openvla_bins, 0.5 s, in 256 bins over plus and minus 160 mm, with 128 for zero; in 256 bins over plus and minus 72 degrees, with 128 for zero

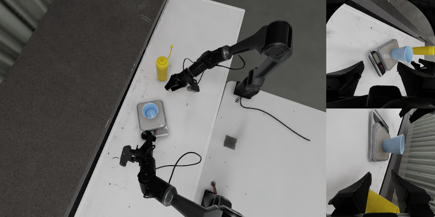R 37 -102 803, -73 53 43, -52 -2 -85, 51. L -81 148 725, -12 -40 91, 30 -89 -35, 89. Camera 855, 0 -25 -97

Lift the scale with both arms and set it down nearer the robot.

122 156 161 129 127 111 130 114 146 152 141 144 118 230
